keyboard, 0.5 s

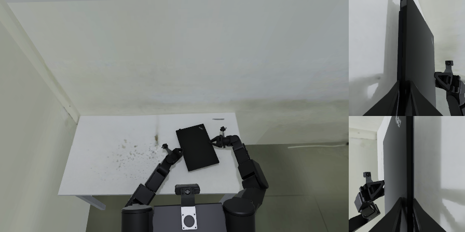R 232 1273 631, -90 42 14, 44 89 10, 15. L 32 1277 576, 57 44 70, 48 -86 15, 16. Camera 1322, -1 83 56, 100 1 0

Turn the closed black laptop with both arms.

R> r4 s4 e1 x15 L> a2 r1 e1 x16
